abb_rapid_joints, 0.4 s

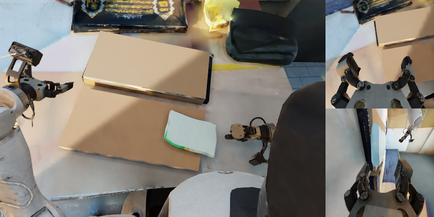R joints -89 -38 79 -94 -141 11 -76, 295 -173 98, 1 99 -14, 1 14 99, 74. L joints 77 -49 -124 -107 24 -29 -80, 457 454 268, 77 -28 -58, -36 -93 -3, 120. Camera 100 194 868, 37 -13 -92, -6 -99 11
T_ROB_R: MoveAbsJ [-89.0,-38.4,78.6,-94.3,-140.5,10.7,-75.8], vmax, fine, tool0;
T_ROB_R: g_MoveTo 73.7;
T_ROB_L: MoveAbsJ [77.4,-48.8,-124.3,-106.5,24.4,-29.4,-79.7], vmax, fine, tool0;
T_ROB_L: g_MoveTo 120.2;

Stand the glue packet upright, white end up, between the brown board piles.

T_ROB_R: MoveAbsJ [-86.1,-40.6,72.5,-89.4,-142.9,15.4,-74.4], vmax, fine, tool0;
T_ROB_R: g_MoveTo 72.1;
